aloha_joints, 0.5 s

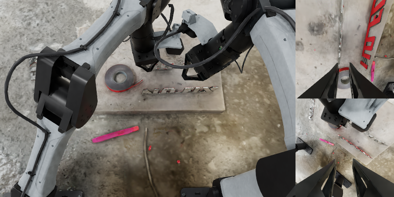R joints 7 92 93 -87 -20 -28, 280 -139 179, 2 35 -93, 57 -77 -28, 40. L joints -33 135 129 -83 12 48, 370 -46 54, -10 -17 -98, -98 -15 13, 27. Camera 2 2 700, 37 -6 -93, -2 -100 6
[-0.569, 2.359, 2.244, -1.446, 0.206, 0.839, 0.27, 0.116, 1.609, 1.630, -1.527, -0.355, -0.481, 0.41]

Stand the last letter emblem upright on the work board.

[-0.282, 2.008, 1.769, -1.269, 0.095, 0.348, 0.63, 0.269, 1.788, 1.745, -1.473, -0.424, -0.457, 0.41]
